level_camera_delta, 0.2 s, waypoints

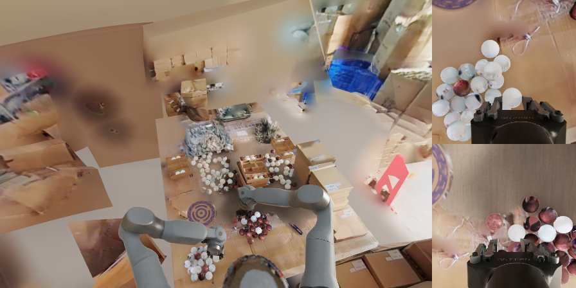R 133 1245 569, -3 100 -1, 97 3 26, 41. L -30 1246 353, -1 100 1, 99 1 -11, 36. Camera 1310, -2 71 71, 100 2 0

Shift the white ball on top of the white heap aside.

R503502502500501499499 L500503500500500500488
